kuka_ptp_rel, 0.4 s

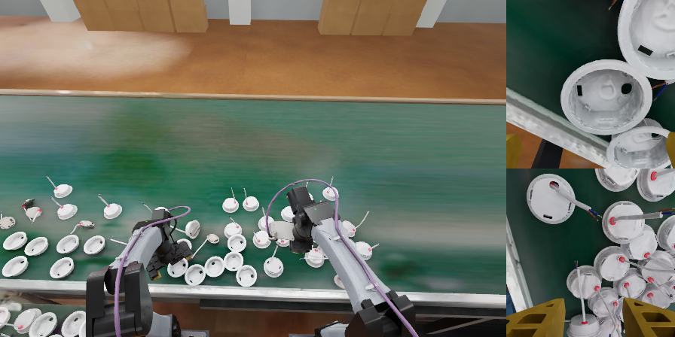R joints 17 83 74 -69 1 -70, 274 -147 184, 20 4 -98, 98 -4 20, 35. L joints 12 86 51 -57 0 -25, 221 277 64, -4 -1 -100, 61 -79 -2, 92. Camera -72 -12 902, 68 2 -74, 3 -100 1

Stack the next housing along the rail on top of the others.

R: GRIP(35.9)
L: PTP_REL {A1 -0.26, A2 0.08, A3 -0.39, A4 0.75, A5 -0.13, A6 -0.64}
L: GRIP(92.8)
